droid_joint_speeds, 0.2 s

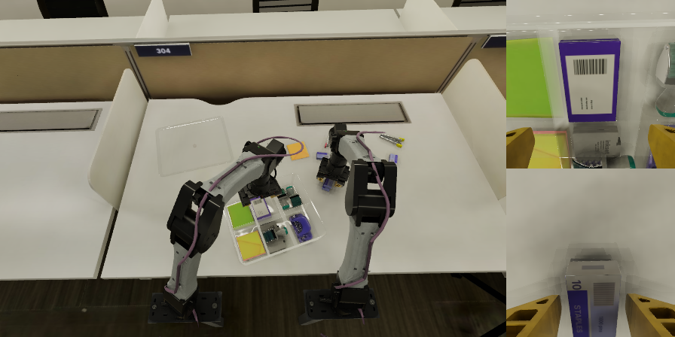R joints -5 125 94 -60 0 20, 406 -261 29, -2 0 -100, -41 -91 0, 43. L joints -36 117 95 -69 1 -54, 313 0 89, -1 0 -100, 32 -95 0, 76. Camera -91 14 915, 54 1 -84, -2 -100 -2

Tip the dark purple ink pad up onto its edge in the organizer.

[0.02, -0.12, 0.37, -0.47, 0.03, -0.17, 0.54, 0.00, 0.01, 0.02, -0.01, 0.00, 0.00, 0.19]
